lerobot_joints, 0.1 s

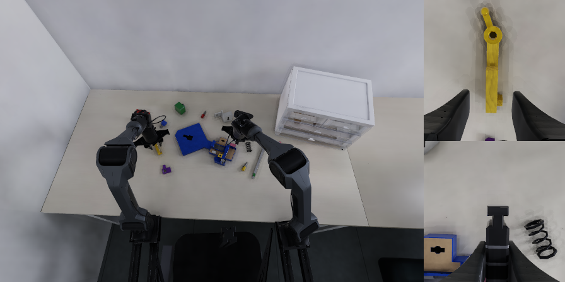R joints 25 120 -89 -13 52 58, 403 -90 75, 25 -7 -97, -32 -95 -2, 16. L joints -2 113 -71 0 53 -24, 359 309 55, -1 0 -100, 46 -89 0, 37. Camera -93 13 992, 46 2 -89, 3 -100 -1
{"right_j1.pos": 25.4, "right_j2.pos": 120.2, "right_j3.pos": -88.6, "right_j4.pos": -13.0, "right_j5.pos": 52.3, "right_j6.pos": 58.4, "right_grip.pos": 16, "left_j1.pos": -1.6, "left_j2.pos": 113.1, "left_j3.pos": -70.6, "left_j4.pos": -0.4, "left_j5.pos": 52.6, "left_j6.pos": -24.3, "left_grip.pos": 37}

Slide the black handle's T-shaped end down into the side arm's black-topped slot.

{"right_j1.pos": 29.8, "right_j2.pos": 118.4, "right_j3.pos": -86.5, "right_j4.pos": -13.8, "right_j5.pos": 54.2, "right_j6.pos": 64.1, "right_grip.pos": 1, "left_j1.pos": -1.6, "left_j2.pos": 113.1, "left_j3.pos": -70.6, "left_j4.pos": -0.4, "left_j5.pos": 52.6, "left_j6.pos": -24.3, "left_grip.pos": 37}
